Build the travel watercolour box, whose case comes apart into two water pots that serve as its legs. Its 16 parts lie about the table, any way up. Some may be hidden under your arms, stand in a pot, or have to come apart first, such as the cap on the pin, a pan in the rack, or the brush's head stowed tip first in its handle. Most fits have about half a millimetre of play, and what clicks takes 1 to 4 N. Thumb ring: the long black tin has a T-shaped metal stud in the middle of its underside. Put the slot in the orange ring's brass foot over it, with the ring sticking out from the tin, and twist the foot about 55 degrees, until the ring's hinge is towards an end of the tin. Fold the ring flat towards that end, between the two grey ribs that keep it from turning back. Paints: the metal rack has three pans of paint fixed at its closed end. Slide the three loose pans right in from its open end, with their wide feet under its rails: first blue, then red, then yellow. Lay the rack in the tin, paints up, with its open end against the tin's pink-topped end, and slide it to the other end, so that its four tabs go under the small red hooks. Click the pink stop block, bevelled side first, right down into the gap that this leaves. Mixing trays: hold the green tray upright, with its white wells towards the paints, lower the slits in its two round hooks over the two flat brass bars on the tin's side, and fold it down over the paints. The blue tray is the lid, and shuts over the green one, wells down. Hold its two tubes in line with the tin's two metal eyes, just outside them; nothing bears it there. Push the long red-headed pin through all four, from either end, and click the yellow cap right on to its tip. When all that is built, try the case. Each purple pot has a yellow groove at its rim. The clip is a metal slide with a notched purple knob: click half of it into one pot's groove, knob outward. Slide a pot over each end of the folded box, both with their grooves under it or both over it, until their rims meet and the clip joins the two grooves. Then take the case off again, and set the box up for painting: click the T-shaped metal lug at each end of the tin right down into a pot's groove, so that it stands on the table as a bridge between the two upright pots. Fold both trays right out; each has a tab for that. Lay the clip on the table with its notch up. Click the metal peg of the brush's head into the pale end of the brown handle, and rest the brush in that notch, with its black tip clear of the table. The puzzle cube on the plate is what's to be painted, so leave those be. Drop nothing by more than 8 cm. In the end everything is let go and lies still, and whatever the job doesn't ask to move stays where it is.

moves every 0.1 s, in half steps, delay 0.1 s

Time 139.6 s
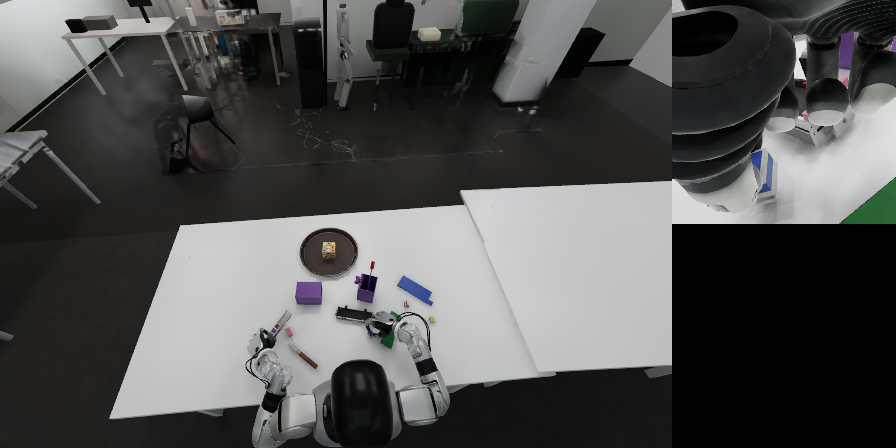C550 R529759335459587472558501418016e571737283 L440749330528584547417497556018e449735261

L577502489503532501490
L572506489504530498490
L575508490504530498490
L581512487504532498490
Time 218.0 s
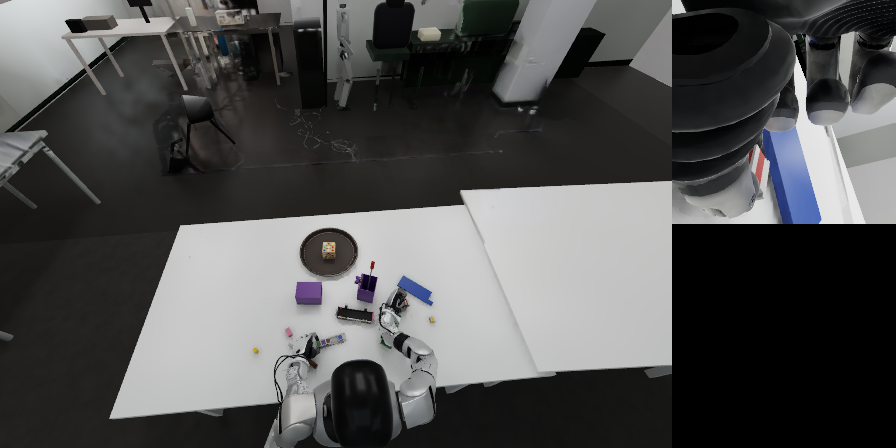C550 R566763366586550508508502400018e562727307 L481762326555581520471496596018e457737252

R498482496
R496476502e511478513
R495480507e504480513
R496488504
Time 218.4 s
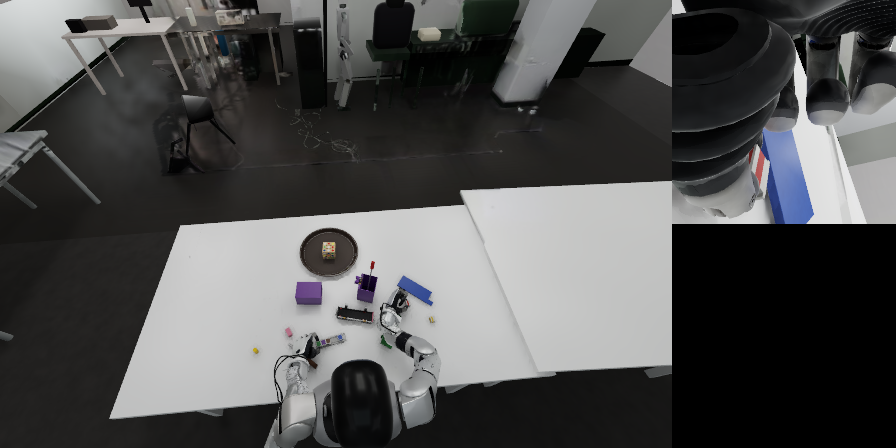C550 R566761365586550507508500400018e564726308 L481762326555581520471496596018e457737252

R498496501
R497492504
R498490505
R499490507
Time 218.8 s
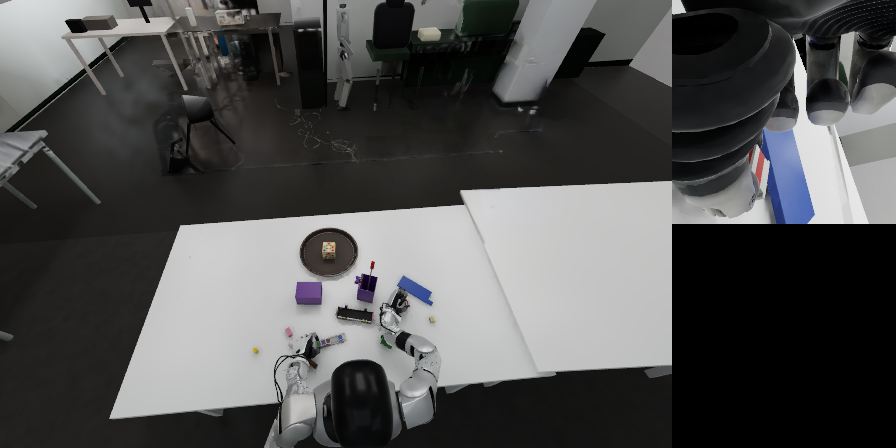C550 R566761364586550506508499400018e564724309 L481762326555581520471496596018e457737252

R500494504
R499496503
hold
hold
